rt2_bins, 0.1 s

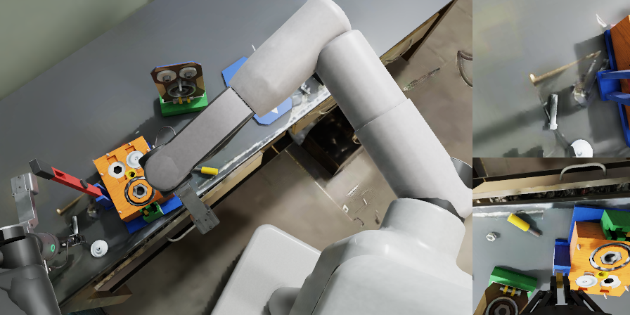R 443 -120 137, 27 -19 -94, 46 89 -5, 7. L 578 141 61, 11 -9 -99, -64 -77 0, 33. Camera 193 22 965, 16 -28 -95, -87 -49 0

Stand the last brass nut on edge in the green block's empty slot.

0 130 145 126 126 119 124 255 128 128 128 128 128 128 133
